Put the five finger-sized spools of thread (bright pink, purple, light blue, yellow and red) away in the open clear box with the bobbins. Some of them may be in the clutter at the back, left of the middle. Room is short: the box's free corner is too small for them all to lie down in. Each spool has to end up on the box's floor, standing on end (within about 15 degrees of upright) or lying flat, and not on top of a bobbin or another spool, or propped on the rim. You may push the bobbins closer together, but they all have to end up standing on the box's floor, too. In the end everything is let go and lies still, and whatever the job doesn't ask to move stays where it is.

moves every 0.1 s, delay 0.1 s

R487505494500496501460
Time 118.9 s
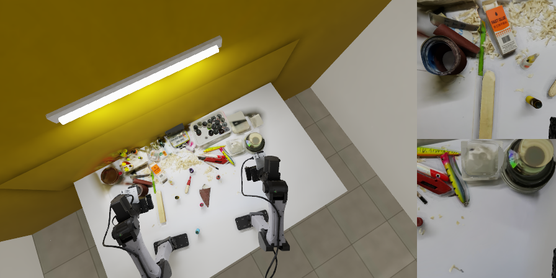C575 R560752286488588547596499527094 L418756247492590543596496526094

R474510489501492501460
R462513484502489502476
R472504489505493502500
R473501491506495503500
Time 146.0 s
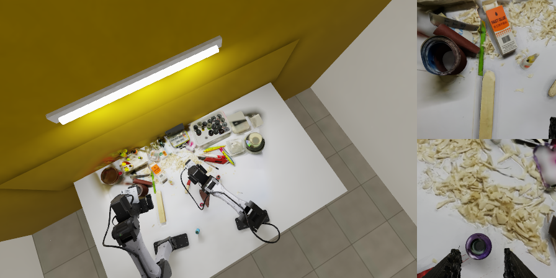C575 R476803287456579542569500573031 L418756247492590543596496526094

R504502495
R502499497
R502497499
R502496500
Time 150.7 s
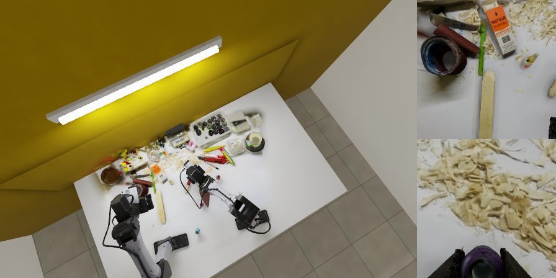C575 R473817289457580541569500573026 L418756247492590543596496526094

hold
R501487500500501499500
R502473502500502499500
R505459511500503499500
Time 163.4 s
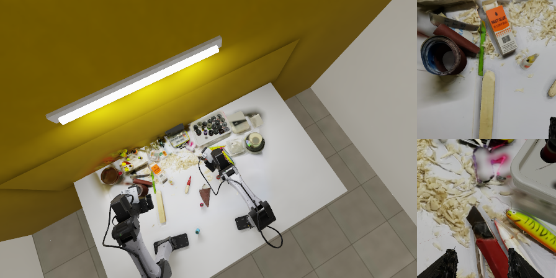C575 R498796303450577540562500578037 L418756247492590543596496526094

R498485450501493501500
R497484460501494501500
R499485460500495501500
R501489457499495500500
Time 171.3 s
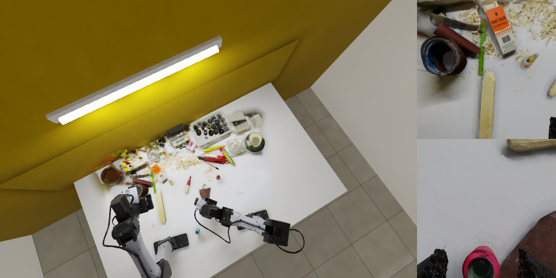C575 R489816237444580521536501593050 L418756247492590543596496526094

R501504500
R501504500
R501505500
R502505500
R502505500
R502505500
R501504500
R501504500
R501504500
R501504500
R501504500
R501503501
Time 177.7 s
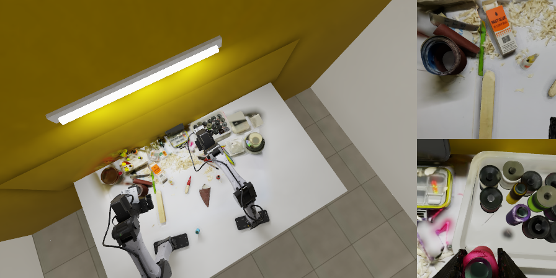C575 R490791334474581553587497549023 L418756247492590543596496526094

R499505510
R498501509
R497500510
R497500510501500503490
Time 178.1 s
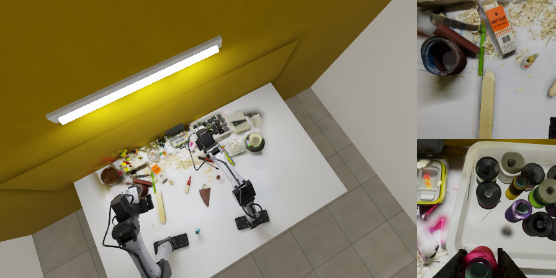C575 R491795335475582551587496548023 L418756247492590543596496526094

R496502511501499503490
R496502511501499503490
R497500510501499503490
R497497508501499503490
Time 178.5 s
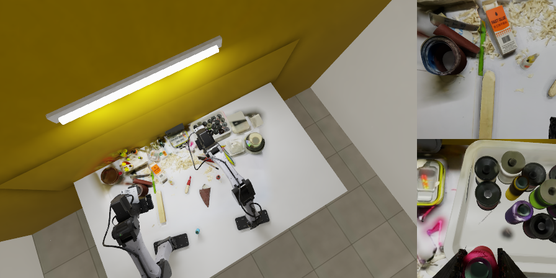C575 R491796336475582551588496548023 L418756247492590543596496526094

R497495508502499503490
R497495507502500503490
R498495507501500503490
R498497506501499503490
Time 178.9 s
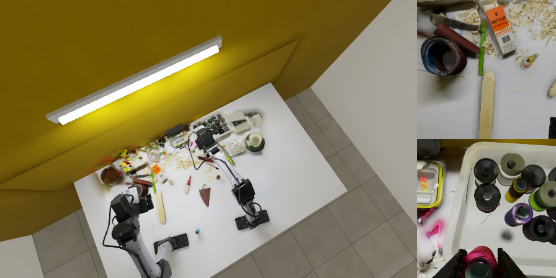C575 R490796336475582552588496548023 L418756247492590543596496526094

R498497506
R498497506
R499497505
R499498505
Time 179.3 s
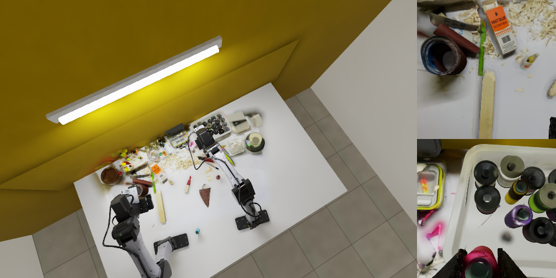C575 R490796337475581553588497548023 L418756247492590543596496526094

R499497505
R499498505
R499498505
R499498504
R499498504
R499498504
R499498504
R499498504
R499498504
R499498504
R498498503
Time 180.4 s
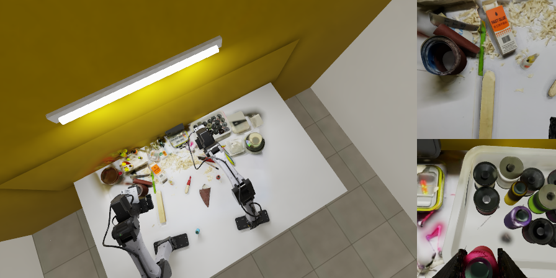C575 R491796337474581553588497548023 L418756247492590543596496526094

R498498503
R498498503
R498498503
R498498503
R496508507
R494518510
R493528512
R493534512
R494534511499499501490
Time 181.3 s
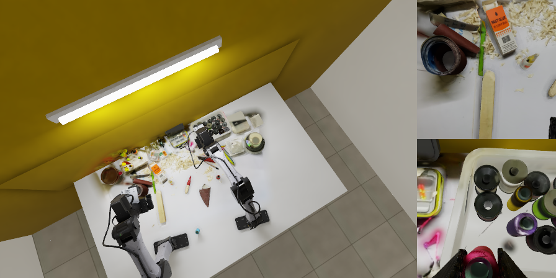C575 R489800339473580553588498548023 L418756247492590543596496526094

R494529510
R496521508
R496517507
R497516506500499502490
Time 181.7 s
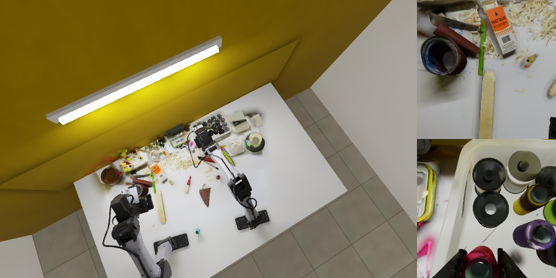C575 R487808342473581552588498548023 L418756247492590543596496526094

R497516506
R498517504
R499516504
R499515503
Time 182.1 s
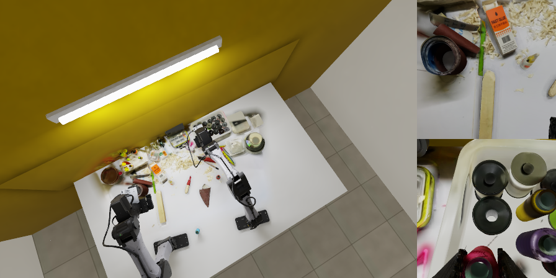C575 R487811343472580553587499548023 L418756247492590543596496526094

R499516503
R499515503498499500490
R499512502
R500509501
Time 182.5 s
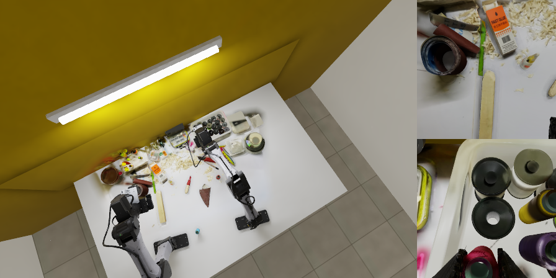C575 R486814344472580553587499549023 L418756247492590543596496526094

R500504502
R500501502
R500502502
R499502502
R499502502
R499502502
R499502502
R499502502
R499501502
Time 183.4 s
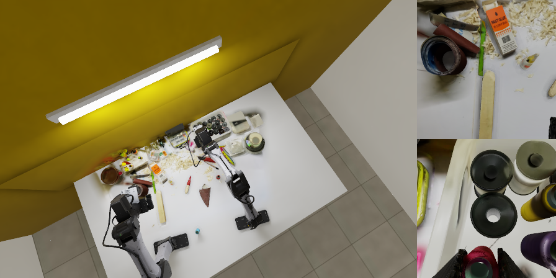C575 R486816344472581552587500549023 L418756247492590543596496526094

hold
R499499502
R499498501
R499498501
R499498501
R499498501
R499498501
R499498501
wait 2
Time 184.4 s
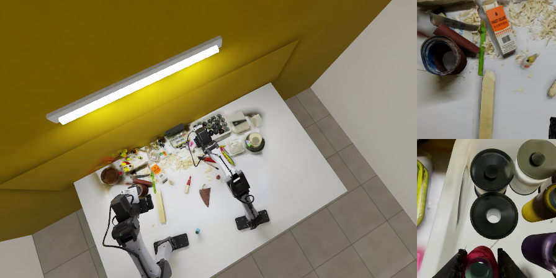C575 R486816344471581551587500549023 L418756247492590543596496526094

hold
hold
hold
hold
R501501500500500500514
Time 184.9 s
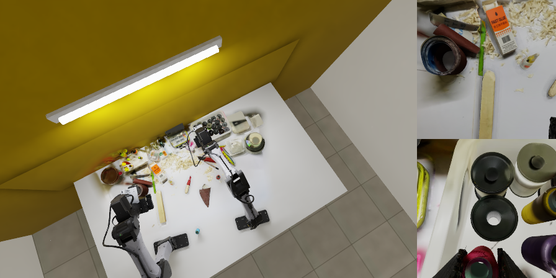C575 R486815344471581552587500549022 L418756247492590543596496526094

R501501500500500500511
R500501500500500500508
R501500500
R501501500
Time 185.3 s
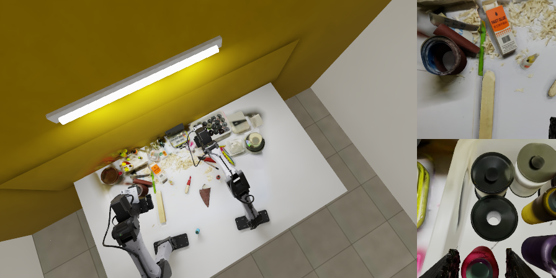C575 R486815344471581551587500549034 L418756247492590543596496526094

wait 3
R500486500502500502500
R499472501504500503500
R499456501507500505500
R499439500510500506500
R504428491511499507500
R508423482511499507500
R514439469508499505500
R517459463505498503500
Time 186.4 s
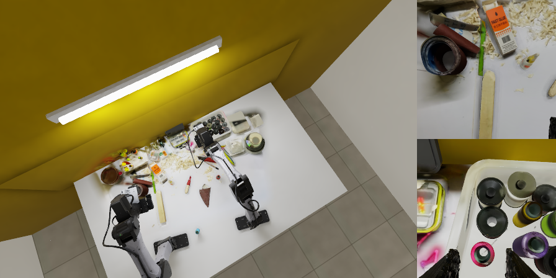C575 R487801342467575557587501550034 L418756247492590543596496526094

R517477460502498502500
R516485458500497501500
R515485457501497501500
R515482455501497501500
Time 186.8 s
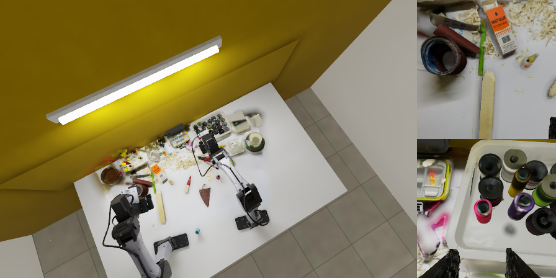C575 R494797330467576555586501551034 L418756247492590543596496526094

R510480467503498502500
R509481467502497502500
R510486462501497501500
R514491453499496500500
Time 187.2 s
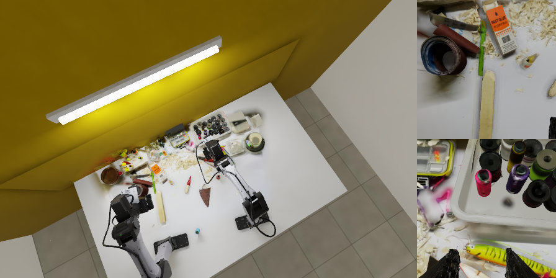C575 R500794321467577555586501551034 L418756247492590543596496526094

R509489461500497501500
R509489460500496501500
R512493456499496500500
R516497448497496499500
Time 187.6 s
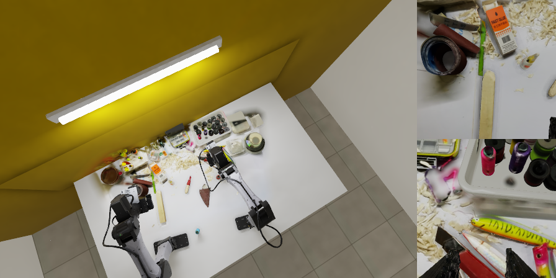C575 R504792311465577554585502552034 L418756247492590543596496526094

R512496458498497499500
R513496457497497499500
R515500454496497498500
R520504446494497497500
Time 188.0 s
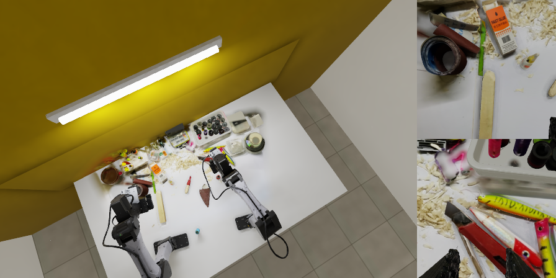C575 R508790301464577553584502554034 L418756247492590543596496526094

R515502455495497498500
R516503455495497498500
R518506452495497497500
R521509445494497497500
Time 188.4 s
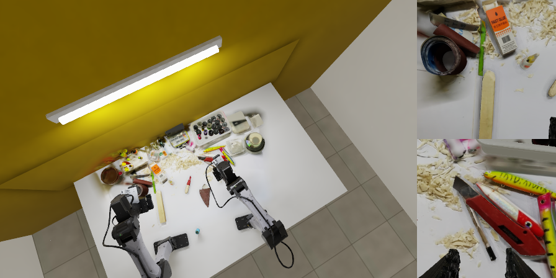C575 R513789291464578551583502556034 L418756247492590543596496526094

R520513448494498497500
R518519455494499497500
R514521467494500497500
R509525478495501497500
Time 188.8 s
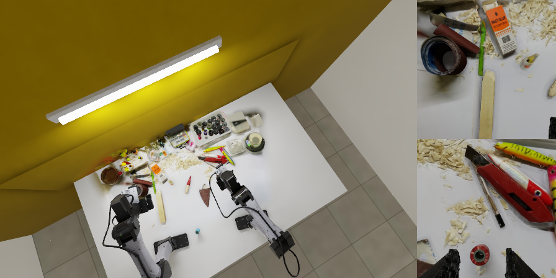C575 R517791279463580548581502559034 L418756247492590543596496526094

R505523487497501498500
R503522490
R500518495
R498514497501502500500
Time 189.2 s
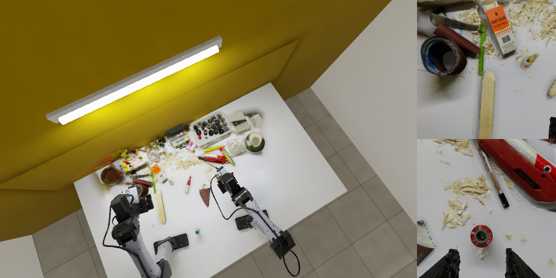C575 R519797275465583544581503559034 L418756247492590543596496526094

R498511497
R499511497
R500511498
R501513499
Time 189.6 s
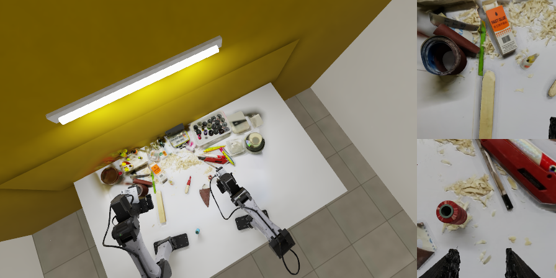C575 R518800275464582544581503559034 L418756247492590543596496526094

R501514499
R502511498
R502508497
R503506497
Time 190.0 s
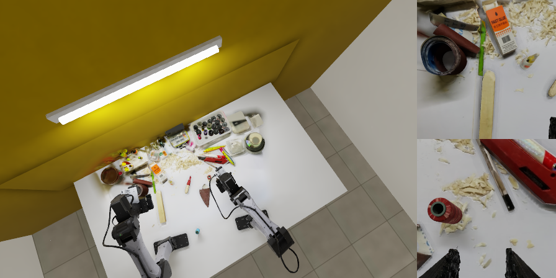C575 R517802276464583544581503559034 L418756247492590543596496526094

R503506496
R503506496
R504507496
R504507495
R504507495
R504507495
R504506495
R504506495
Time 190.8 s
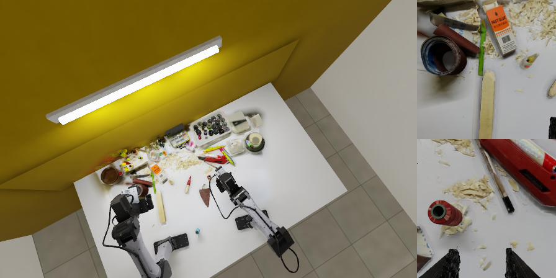C575 R517802276464582544581503559034 L418756247492590543596496526094

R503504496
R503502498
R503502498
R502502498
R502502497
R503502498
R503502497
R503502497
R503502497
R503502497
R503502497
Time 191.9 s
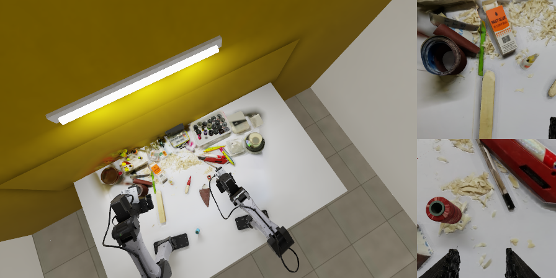C575 R517803276465583544581503558034 L418756247492590543596496526094

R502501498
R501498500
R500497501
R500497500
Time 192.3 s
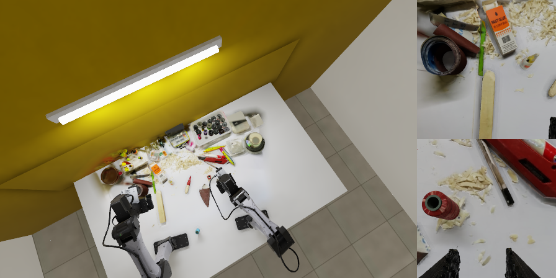C575 R518804275466583544582502558034 L418756247492590543596496526094

R489497500502497501517
R480497500502495501517
R478497500501494501509
R478497503501495500500
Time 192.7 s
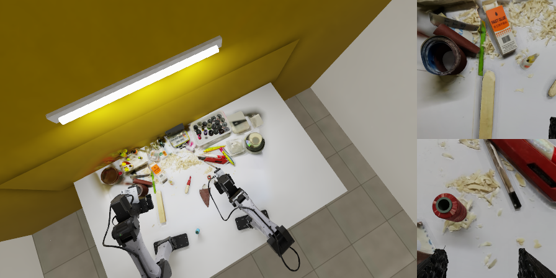C575 R515805274465583543579502561050 L418756247492590543596496526094

R479492506501497501500
R479488508502497502500
R481488508503497503500
R484490507502498502500
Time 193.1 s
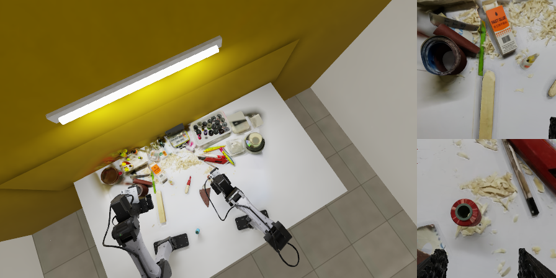C575 R510806273464584541577502564050 L418756247492590543596496526094

R486491506502498502500
R486491506502498502500
R486491506502498502500
R485491506502498502500
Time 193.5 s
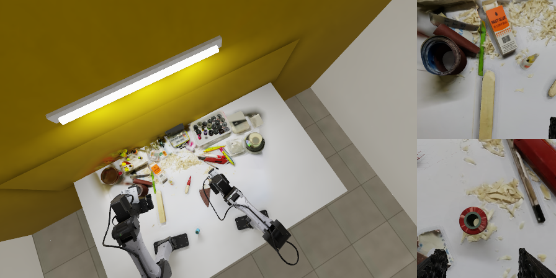C575 R508806273463584540575502566050 L418756247492590543596496526094

R487491507502498502500
R490490507502499502500
R492490506
R492491506
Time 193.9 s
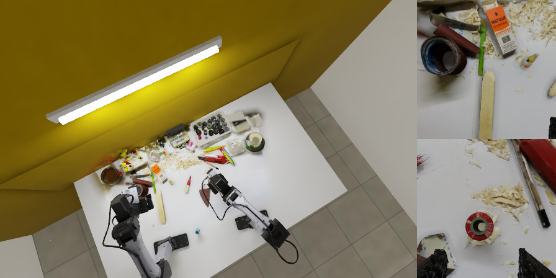C575 R506806274462584540575502567050 L418756247492590543596496526094

R493491506
R493491506
R493491506
R493491506
R493491506
R494493504
R497497502
hold
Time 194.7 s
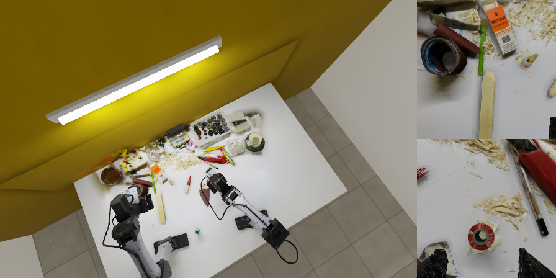C575 R505804275461582541575502567050 L418756247492590543596496526094

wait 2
R497510502
R495518504
R496518504
R497521502
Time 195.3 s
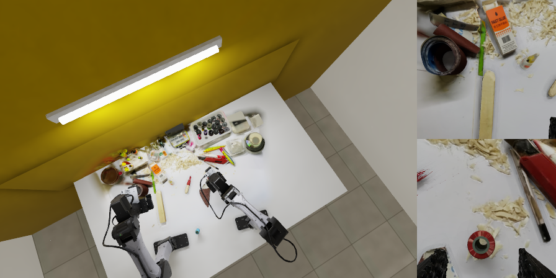C575 R503805277461582542575502567050 L418756247492590543596496526094

R499522500500500499500
R500524498
R502523498
R503520498
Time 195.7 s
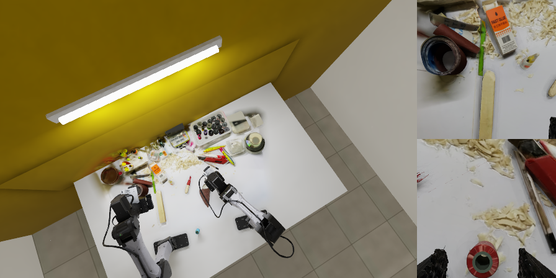C575 R501809278460582542574502567050 L418756247492590543596496526094

R503518499
R503518498500502498500
R504516498
R505517497
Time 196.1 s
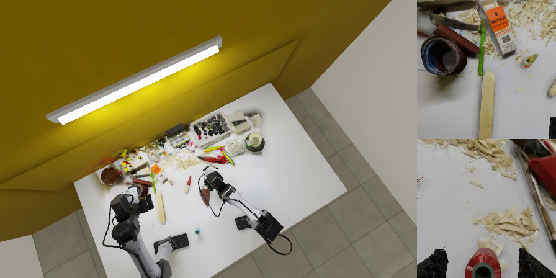C575 R500812279460581543574501567050 L418756247492590543596496526094

R506517497499502498500
R507516496498501498500
R507514495498501498500
R507512495498501498500
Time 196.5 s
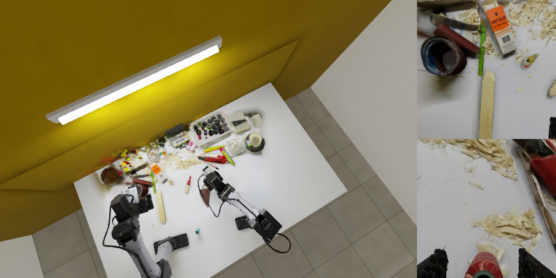C575 R500814279460581544575501567050 L418756247492590543596496526094

R508512495498501498500
R508512494498501497500
R508513494498501497500
R508513494497501497500
R508513494497501497500
R508512494497501498500
